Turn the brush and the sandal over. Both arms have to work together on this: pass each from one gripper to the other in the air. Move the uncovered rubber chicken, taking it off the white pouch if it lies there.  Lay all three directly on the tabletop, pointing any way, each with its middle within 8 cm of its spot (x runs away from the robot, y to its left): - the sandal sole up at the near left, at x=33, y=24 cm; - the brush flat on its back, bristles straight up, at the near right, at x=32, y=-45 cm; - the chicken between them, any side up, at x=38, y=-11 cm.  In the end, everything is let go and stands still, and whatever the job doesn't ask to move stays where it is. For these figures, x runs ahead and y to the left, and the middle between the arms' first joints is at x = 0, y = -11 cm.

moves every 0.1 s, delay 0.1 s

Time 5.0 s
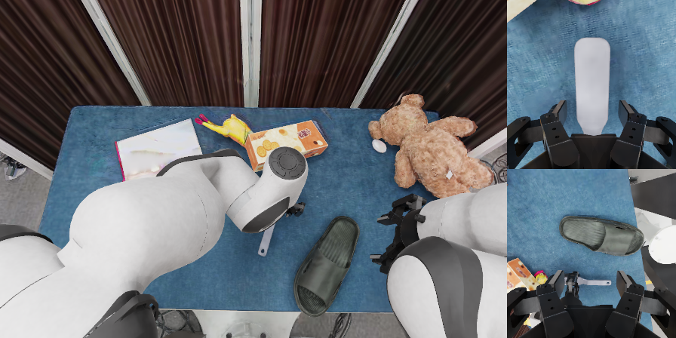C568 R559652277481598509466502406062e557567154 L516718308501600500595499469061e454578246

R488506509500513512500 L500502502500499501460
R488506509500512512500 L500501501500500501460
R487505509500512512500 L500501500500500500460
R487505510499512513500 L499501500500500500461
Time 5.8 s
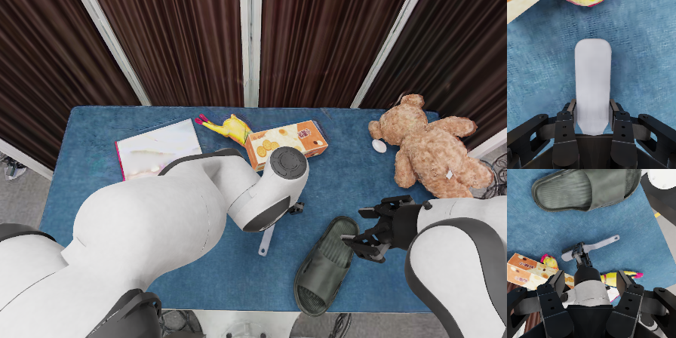C568 R549656284452585521436482425062e561564159 L516717309500600500595500470035e454578246

R491504508498508510500 L500464498
R492503507498507509500 L499466498499501498490
R492503506498507509500 L499467496497501493490
R492504506497507508500 L499467496495500489490
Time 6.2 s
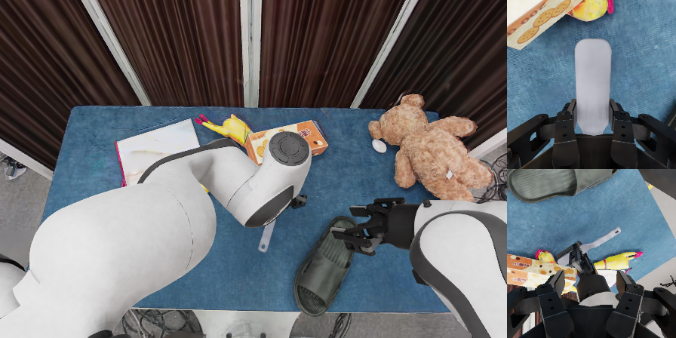C568 R546658286443579524431471433062e563563162 L516705309501600500595499470035e452572240

R492504507497507509500 L496464497495500488490
R495503505498503505500 L499477497497500493490
R496502505499503505500 L501478494497501493490
R494501506497506508500 L500474495496501490490
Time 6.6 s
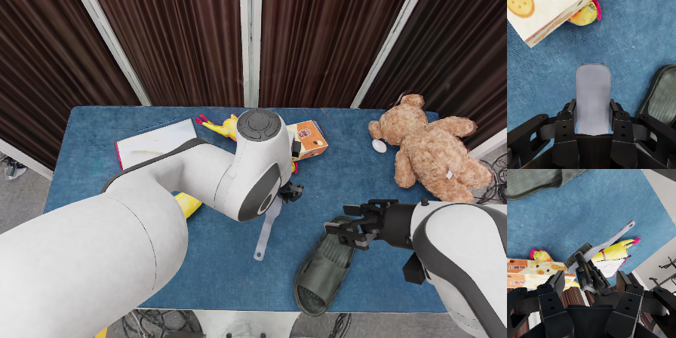C568 R543659288437573526430460441062e565562166 L516691308516599494594483471035e446566231

R492504506497507510500 L494461496495500487490
R495504504498503505500 L494475496497500493490
R493503505498504507500 L499479494496501491490
R491502507495507511500 L500476494494501486490
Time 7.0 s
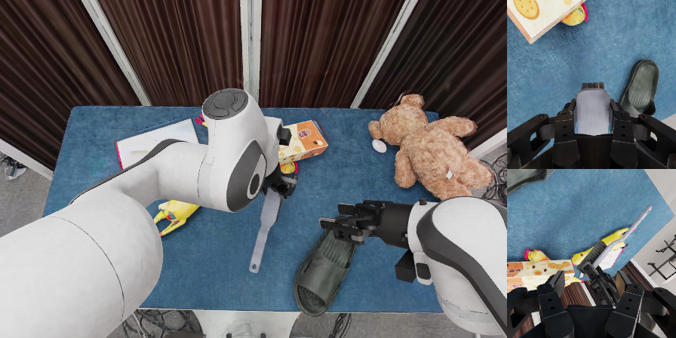C568 R540660290431567529430451448062e566561170 L514680307529595488591469472035e444563224

R493504506497505509500e498496516 L495474498496501488490
R493504507497504509500e497496518 L493479497496500488490
R490502509495507513500 L499485493494500485490
R488506509493507515500 L493489494493501481490
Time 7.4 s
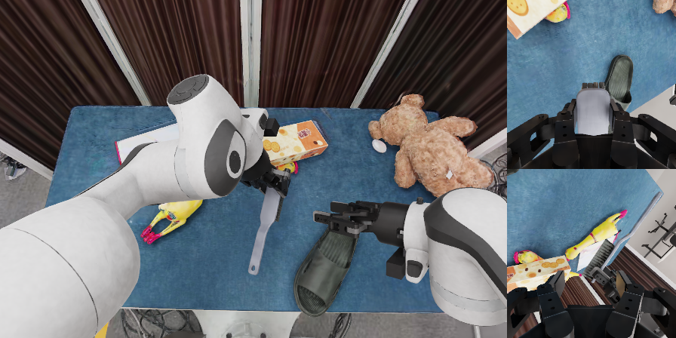C568 R537661293424557532435437458062e566560175 L513671306546587481583451475035e442562220

R488507510493507514500 L490493496494500482490
R488504511493506514500 L496498494493500482490
R489504510493506515500 L496500495494501482490
R489505510493505515500 L494498497494501481490
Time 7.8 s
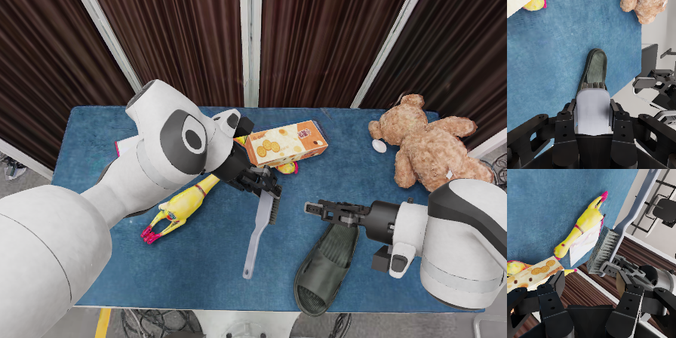C568 R532663296417543534447420472062e567559186 L510669304566570473567428482035e439562223

R489505510493505515500 L493496497494500481490
R488504510492504515500 L495497496493500482490
R489505510492504515500 L495497497493500482490
R490505510493503514500 L494497498494500483490
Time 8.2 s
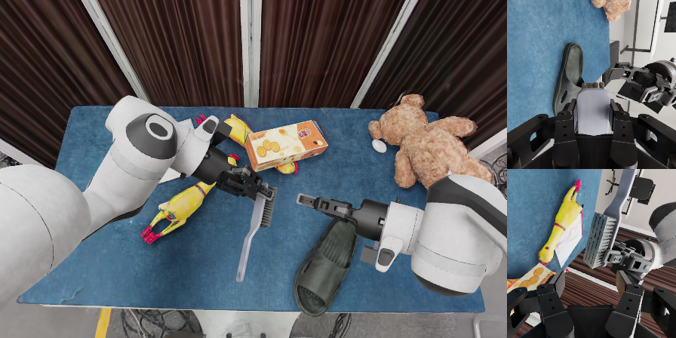C568 R527665300411528536465407486062e566559198 L506668302582546466546412491035e434565230

R491504508494502512500 L495497498495500485490
R493503506495501509500 L497497498497500489490
R495501506495501508500 L499497499497500491490
R495501505495501508500 L498497500497500491490
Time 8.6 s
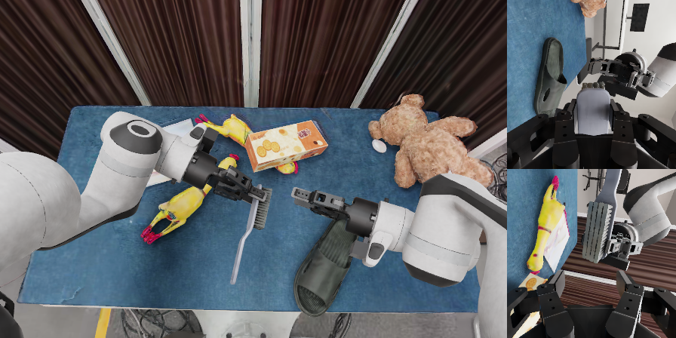C568 R524667302409517537479402494062e564560209 L504668301589529464530405497035e430569237

R495503505496501508500 L497497499497500489490
R496503505496501507500 L497498500497500491490
R496502505494501510500 L498498499496500488490
R497500504492501514500 L499496500495500484490
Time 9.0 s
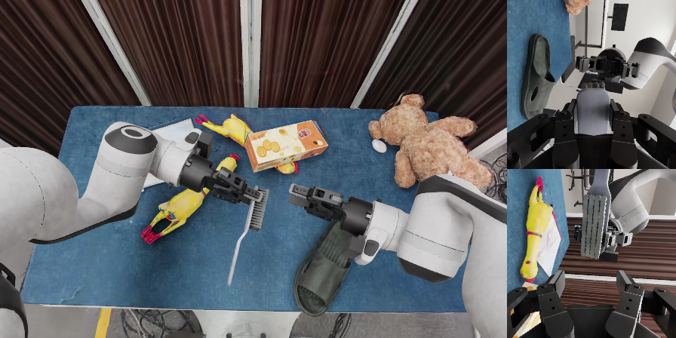C568 R521667304408507538493400502062e563562217 L503667300592513462515401503035e425573243

R499502502496500509500 L499499501496499488490
R501503502 L499501502499500496490
R500498502 L502495501
R500498500 L502495500
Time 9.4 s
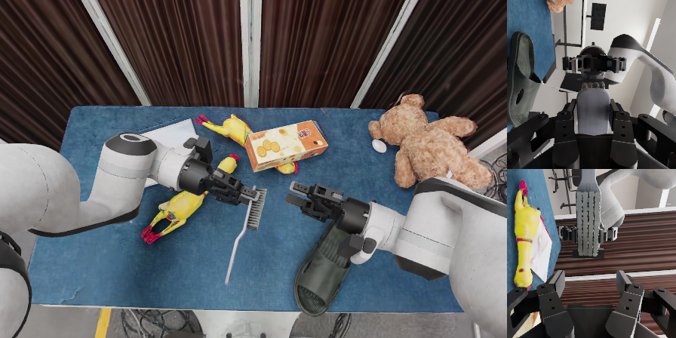C568 R521668305407500538503400507062e562565223 L502668300593499463502400508035e422578249

hold
hold
hold
hold
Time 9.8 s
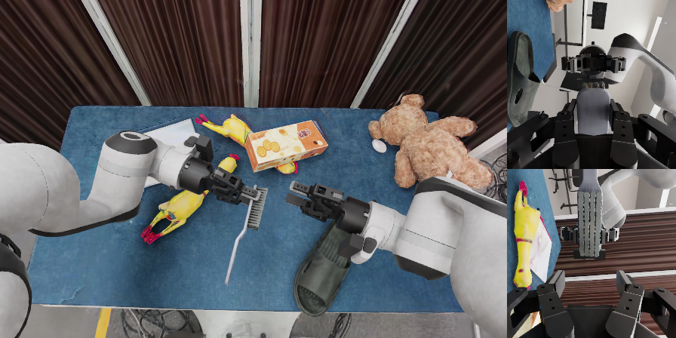C568 R521668305407500538503400507062e562564223 L502667300593500462503400508035e422577249

hold
R498499493500497500500
R496499485500495501500
R495498474500494501500
R495498467501495501500
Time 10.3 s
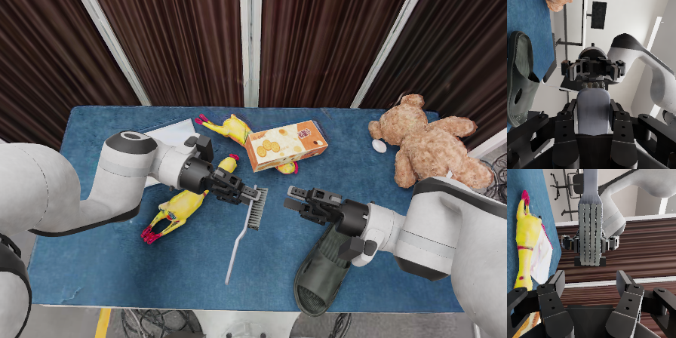C568 R519668300405500533503400507062e562564222 L502667300592500462503400508035e422577249

R495497467501496501500
R487497473501496501500
R479498477501495501500
R483498487501496501500
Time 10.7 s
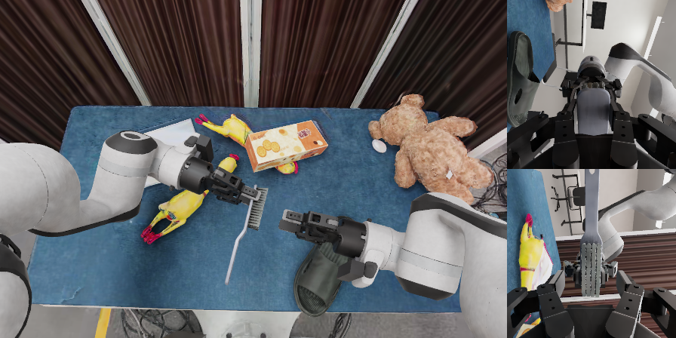C568 R515667288403498526503400507062e563562217 L502667300592500462503400508035e422577248

R484499499
R483500507
R477501505500499500500
R485501503
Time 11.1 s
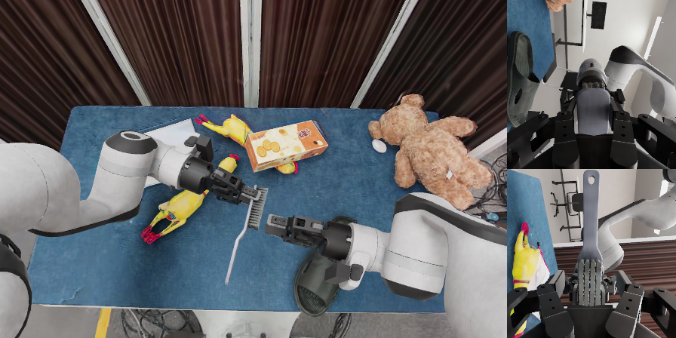C568 R507666287403498523504400506062e561562216 L502667301593499462503400508035e422577248

R492500505
R492501504
R488501503
R490501503
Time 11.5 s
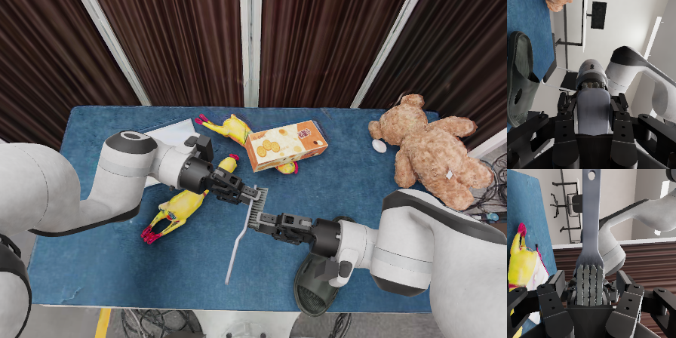C568 R503666288403498522504400506062e560562216 L502667301593499462503400508035e422577248

R493501503
R495501503
R493501503500500500460
R492501503500500500460
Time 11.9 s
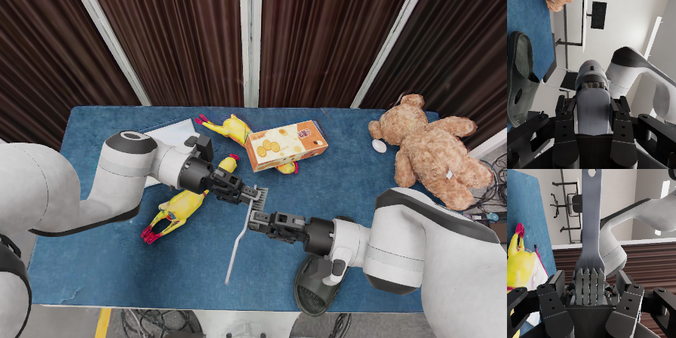C568 R500666288403498522504400506060e559562216 L502667301593500462503400508035e422577248

R495501502499500500460
R498502501499501500460
R500501501500501500462
R500500501500501500464
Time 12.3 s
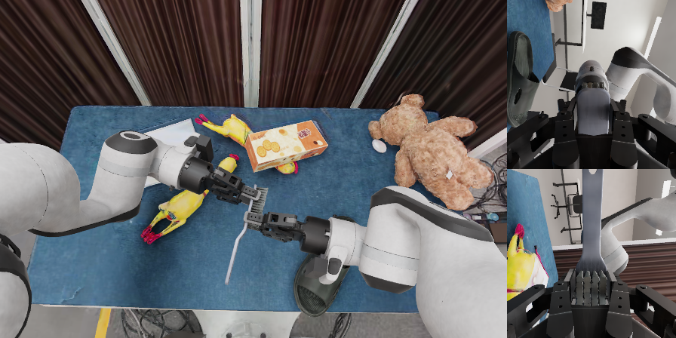C568 R498666289403498522503400506036e558562217 L502667301593499462503400508035e422577248

R500500501500500500464
R500500501500500500464
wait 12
L500500499500500500526
L500500499500500500526
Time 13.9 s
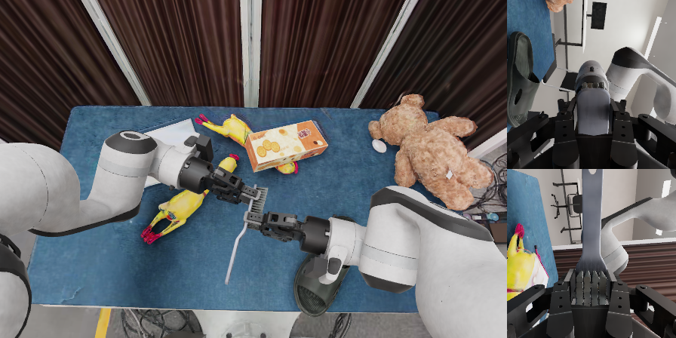C568 R498666289403498522503400506036e558562217 L502667301593500462503400508035e422577248

L494500501500500500526
R500501498 L488499506501499500519
R507502496498500495490 L477499511503499503510
R514501496496500490490 L470500513505500506500
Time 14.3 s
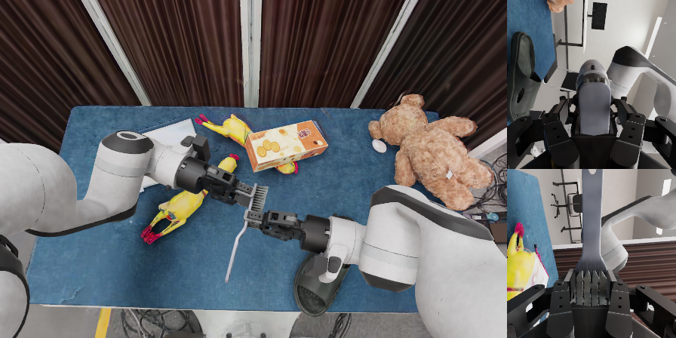C568 R499667289403500522502400507036e559562215 L499667301593501463504400507060e422577248

R527497496494500486490 L474502512508501510500
R534496494494499485490 L482504510509501512500
R526500495496499489490 L493504506506500508500
R523500494495499490490 L494506506506500508524
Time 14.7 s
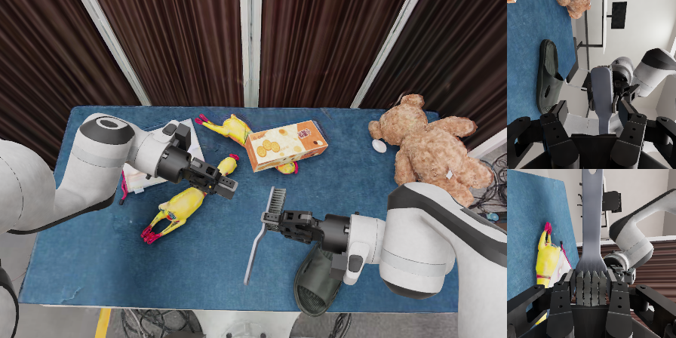C568 R508667288404518522485402514036e563559203 L490668305591516462516401496061e422574244

R527503493494500487490 L491511507508501510524
R528498496496501488490 L492507506508501509520
R528495494496500489490 L494504506507501508512
R529503492493499487490 L491510507508501510500
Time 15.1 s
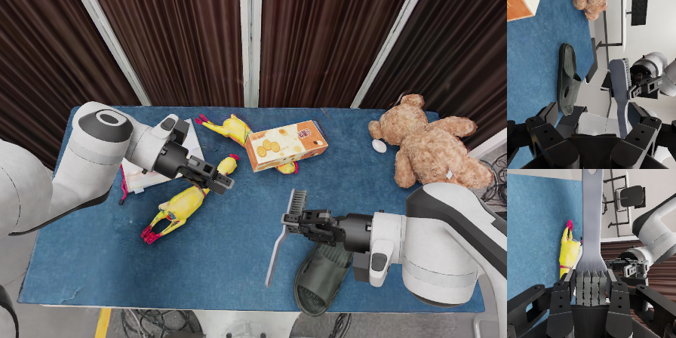C568 R519666287409535521469407521036e566558192 L488671307588531464527405485082e424572241

R527501496495500489490 L492508506507501509500
R526497496496501489490 L493505505507501509500
R530502493494501486490 L491509506508501511500
R527500495496501488490 L492507506507501509500
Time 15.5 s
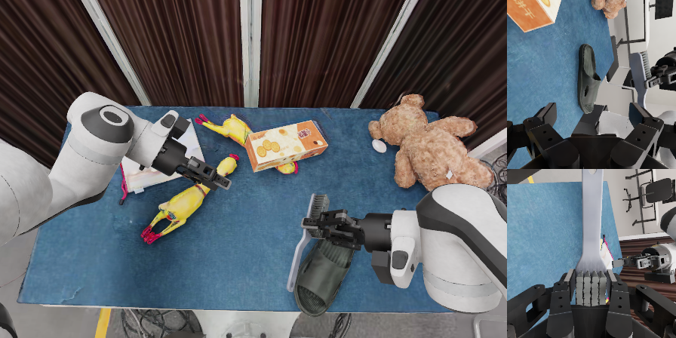C568 R532668285417554517452417529036e566559183 L484675310581548467541413473085e427569238

R526497495496500489490 L493506505507502508500
R530502494494500487490 L490509507508502510500
R527500496495501488490 L492507506506501509500
R527498495496501489490 L494506505506502509500
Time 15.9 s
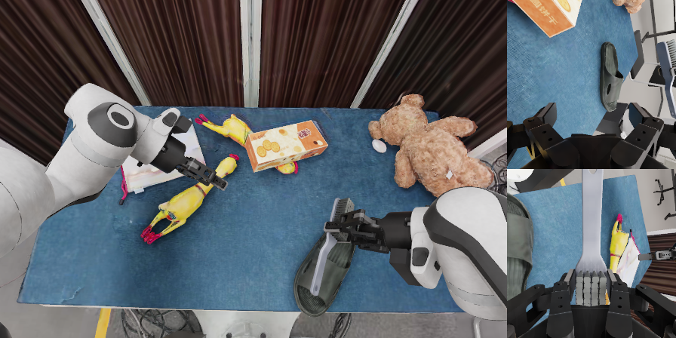C568 R545668283429569513438430536036e565559178 L481678312572562470551423462085e429567234

R530502493495501486490 L491509507508503511500
R527501496496501488490 L492507507506502509500
R524507496497501490490 L493505505505501508500
R526517495496502489490 L491507506506502509500
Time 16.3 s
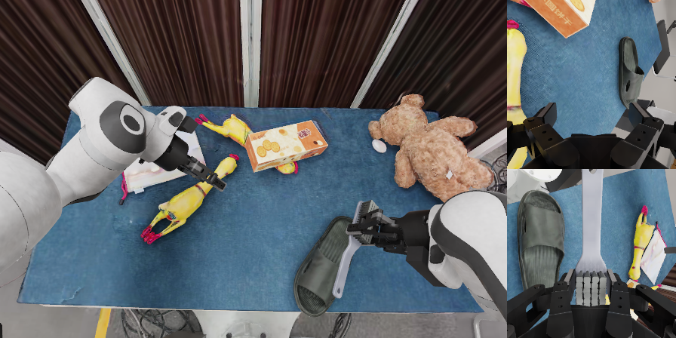C568 R556669281442581509428443540036e563560175 L478681314562574474559434453085e431566232

R529520495496502488490 L492507506507502510500
R524521496497501489490 L494505505505502509500
R522525497497501490490 L493505506505502508500
R522530497497501490490 L493505506504502508500
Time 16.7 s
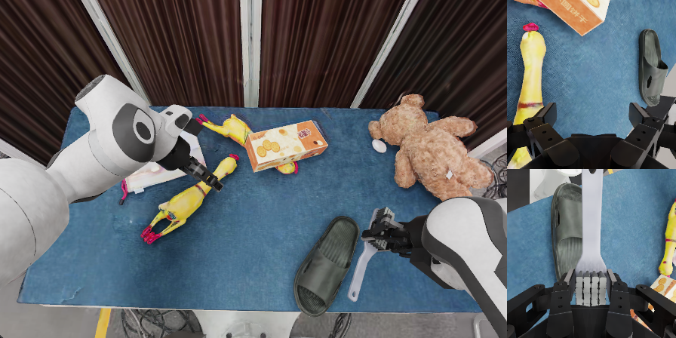C568 R567677279455589506421458545036e561559178 L475684316551584479564447445085e433565230

R515520498498501493490 L496504504503501505500
R515518499498501493490 L496503503503501505500
R518521497498501492490 L493504505504501506500
R524531496497501490490 L492505506505502508500
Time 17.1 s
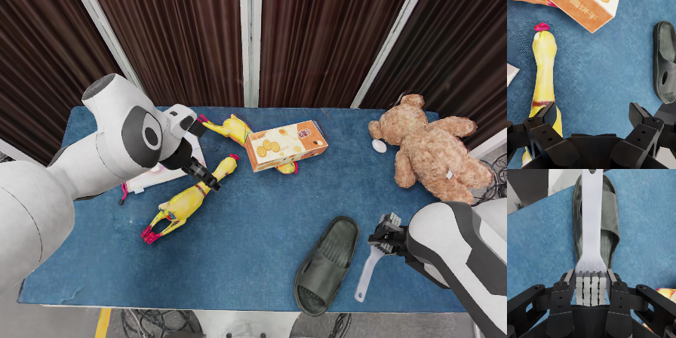C568 R574686278466594503418468548036e562558185 L473686317543589482567456440085e434565230

R515521498498501493490 L496503504503501506500
R513518499499501493490 L496503504503501506500
R517522498499501491490 L493504505504502507500
R522533496497501489490 L493505506504502508500
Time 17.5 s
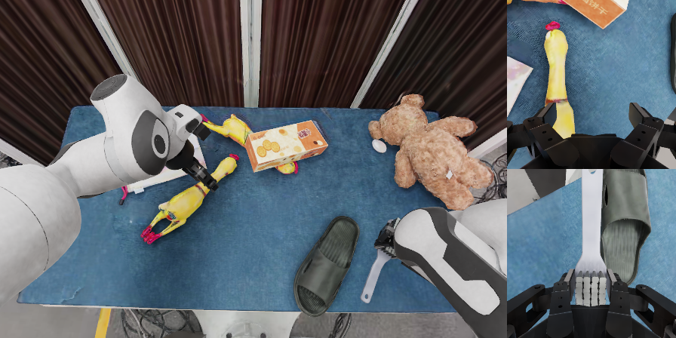C568 R580694277474597501416477549036e562558192 L471688319535592485568464436085e435565229

R514523498498501493490 L496504503503501505500
R509520501498502492490 L494508505504501507500
R508521500498502490490 L491513506505502509500
R508529498497501488490 L493514507505502510500
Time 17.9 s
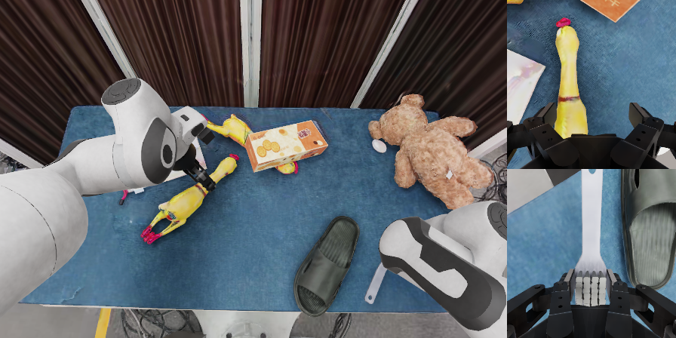C568 R587706276489599497415492552036e564559204 L468691320523597490568477431085e436565229

R505519499499501493490 L496509506502501506500
R504509501 L496510505502501506500
R502507500 L496511505503502506500
R500511500 L498514504504502506500
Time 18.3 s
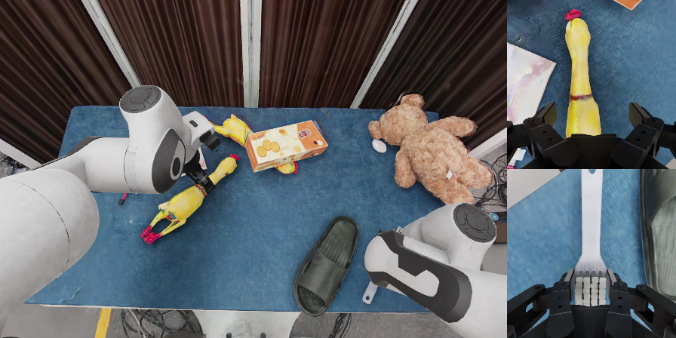C568 R589714276497600495415500553036e566561213 L466696322513599494568487428085e437566231

R500511501 L498511503503501505500
R499506502 L496508504502500504500
R499504501 L497506504502500504500
R499503500 L499504504
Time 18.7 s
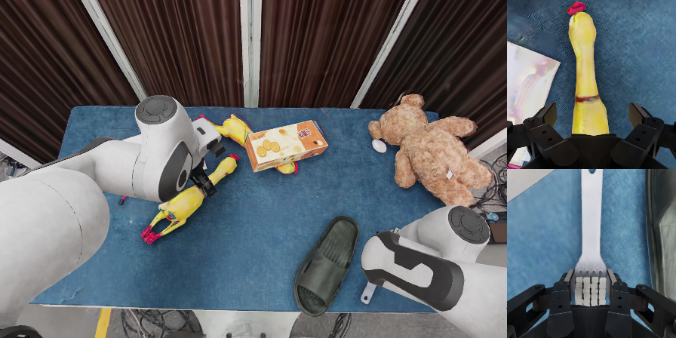C568 R589718276497600495415500553036e567563217 L465700322506600497566494425085e437567233

R500504500 L499505503501500502500
R500505501 L499506503501501503500
R500506501 L499508503502501504500
R499504501 L501504503502500503500
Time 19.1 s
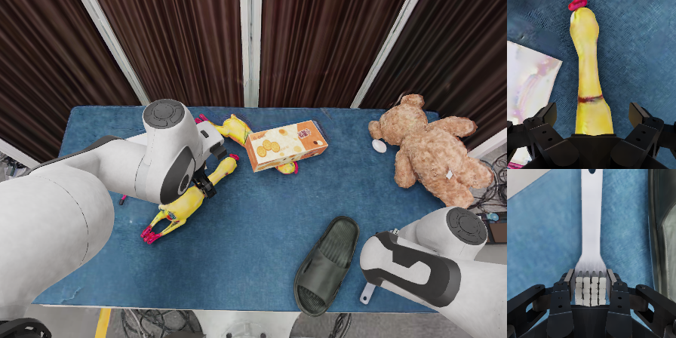C568 R589720276497600495415500553036e567563218 L465702322501600499565498424085e438567234

L499500502
L498499503
L499499502
hold
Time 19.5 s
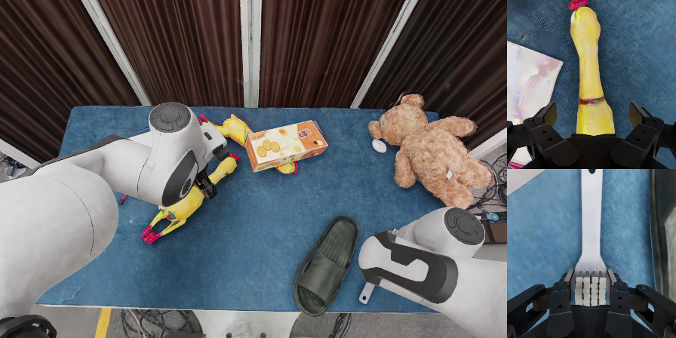C568 R589720276497600495415500553036e568564220 L465703323500600500565500424085e438568235

hold
hold
hold
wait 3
R500500500500500500526 L500506501
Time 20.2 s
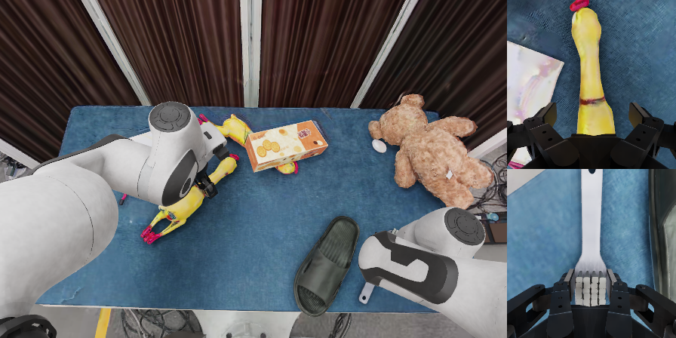C568 R588720276497600496415500553036e568564219 L465703323500600500565500424085e438568235

R500500500500500500526 L499513501
R500498500500500500526 L500522501
R500496500500500500517 L500525501
R500482499500500500508 L501524501
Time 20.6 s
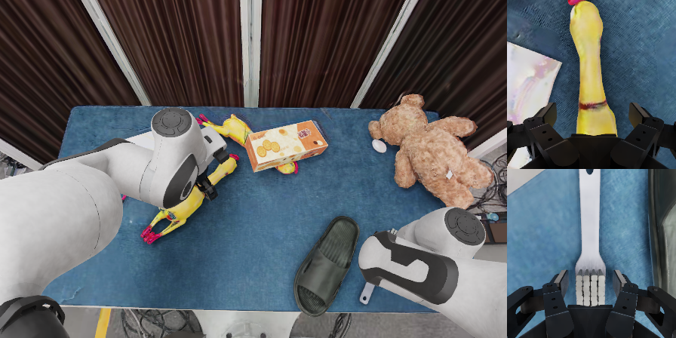C568 R588720276497600496415500553057e567563218 L465709323500600500565500424085e438570239

R501469499 L500521501
R501474499 L500512501
R501477498 L500507501
R501477498 L500505501
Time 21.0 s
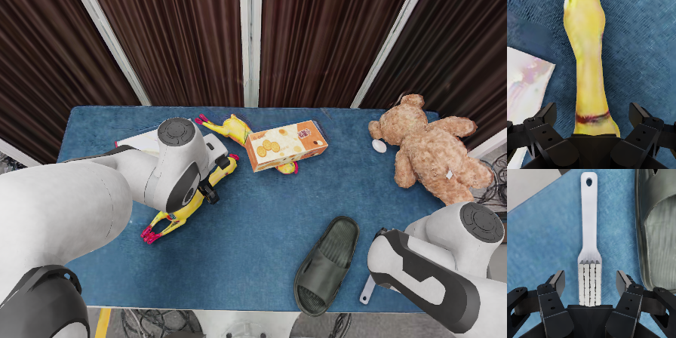C568 R588709276497600496415499553061e565560206 L465716323500600500565500424085e439573244

R501465499 L500507500
R501471499 L500506501500500499460
R502485498 L500502501500500500460
R503498499 L500500501500500500460
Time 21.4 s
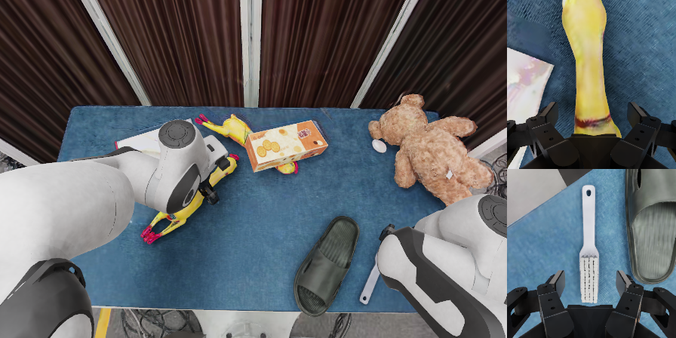C568 R588698276497600497415499553061e562558195 L465718323500600500565500424077e439574245

R502499500 L501500500500500500460
L500500500500500500460
L500500500500500500460
L500500500500500500460
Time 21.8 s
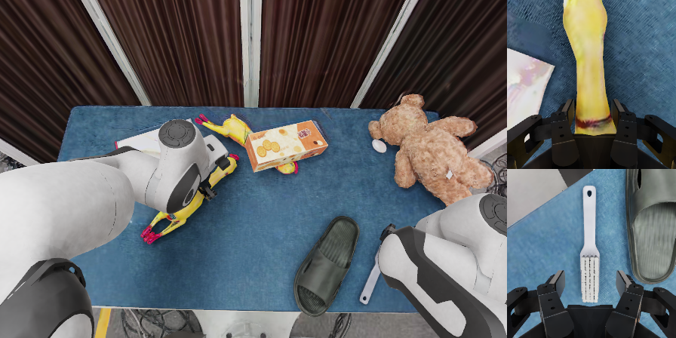C568 R588698276497600496415499553061e562558195 L465718323500600500565500424040e439574245

L500500499500500500464
L500500499500500500472
L500500499500500500472
L500491499500500500472
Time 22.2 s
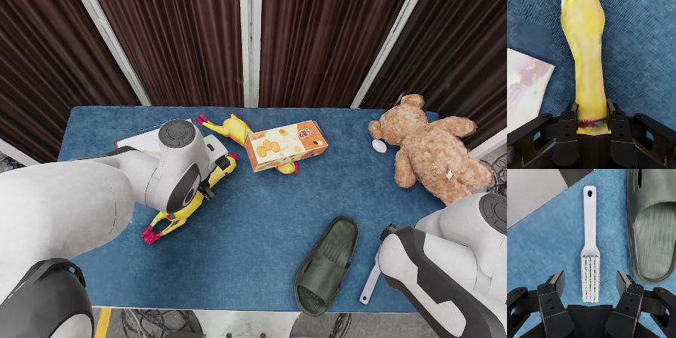C568 R588698276497600496415500553061e562558195 L465718323500600500565500424028e439574245

L500481499
L500470499
L500469499
L500476499
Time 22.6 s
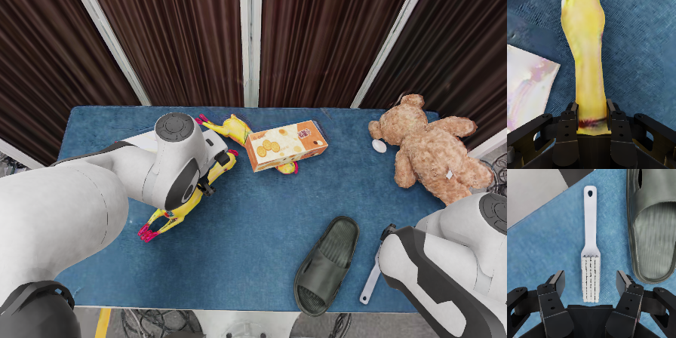C568 R588698276497600496415500553061e562558195 L465712323499600501565501424028e439571241

L500482499
L501487499
L500488499
L500489499
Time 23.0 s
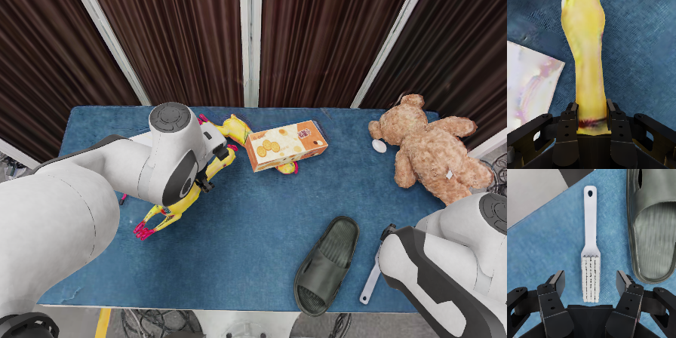C568 R588698276497600496415500553061e562558195 L465703323499600500565501424028e439568235

L500491499
L500491500
L500492500
L500492500
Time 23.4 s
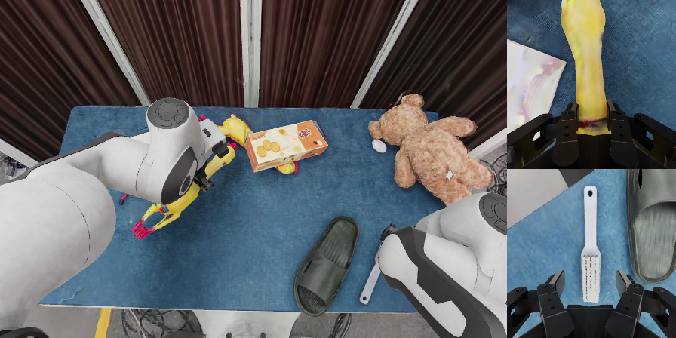C568 R589698276497600496415500553061e562558195 L465700323499600500565501424028e439566233

Re495500503 L500492500
Re495500503 L501495499
L500498500
hold
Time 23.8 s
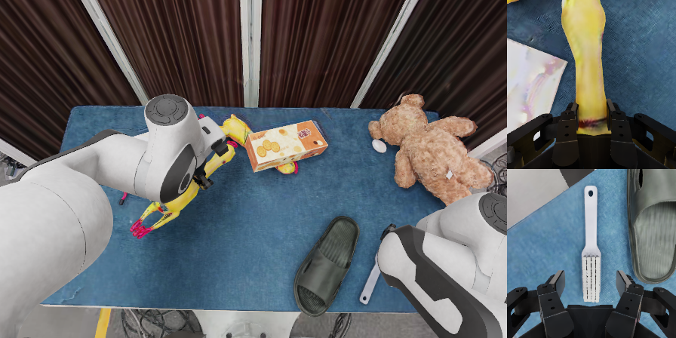C568 R589698276497600496415500553061e561558195 L465697323499600500565501424028e439566231

hold
hold
hold
hold
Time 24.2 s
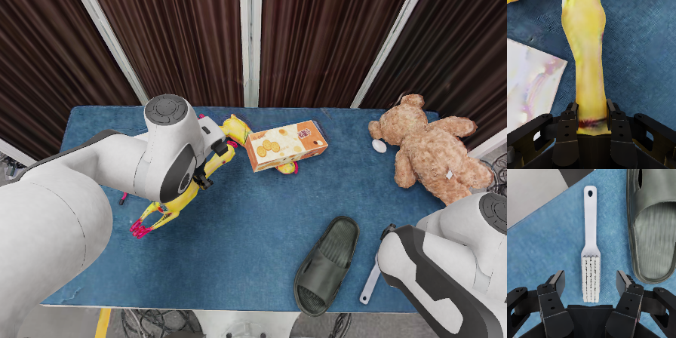C568 R589698276497600496415500553061e561558195 L465697323500600500565501424028e439566231

hold
R498500500499499500500 L505499496500495500490
R495500499 L509499493500490500490
R488498498498499500500 L519499484500486500490
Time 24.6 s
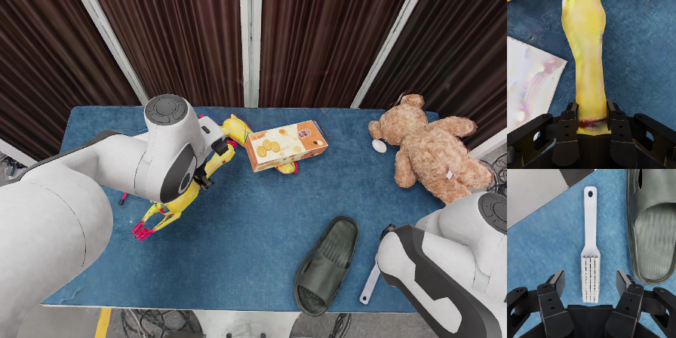C568 R588698276497600495415500552061e561558195 L466697322500600500569500428028e439566231

R484497497 L525499478500483500490
R487497498 L519499483500489500490
R488497497500500500524 L517499485501489500490
R486497497499499500524 L519500483501485500490
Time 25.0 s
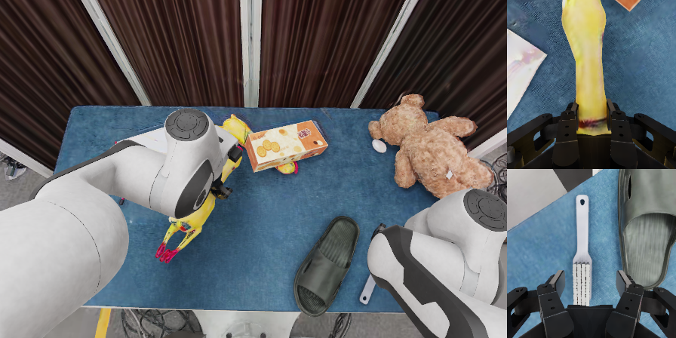C568 R583697275497600493414501552063e559558194 L474697315500600499582499443028e441564227

R485497498499499500521 L521500481501489501490
R485496497499500500512 L523499481500488500490
R485497496 L520499483500484500490
R486497497 L518500483500489500490
